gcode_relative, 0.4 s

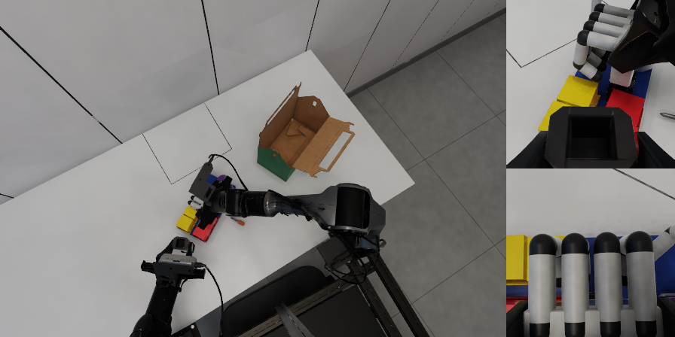R 320 40 131, 40 29 -87, 53 -84 -4, 68. L 233 157 167, 68 -53 -51, -61 -79 0, 45. Camera 79 19 1038, 27 -16 -95, -51 -86 0

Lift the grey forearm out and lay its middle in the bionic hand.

T1 G91 G1 X1.2 Y0.5 Z1.1 A0.7 B0.1 C-0.4 S27.4
T2 G91 G1 X0.0 Y0.0 Z0.0 A0.0 B0.0 C0.0 S0.3
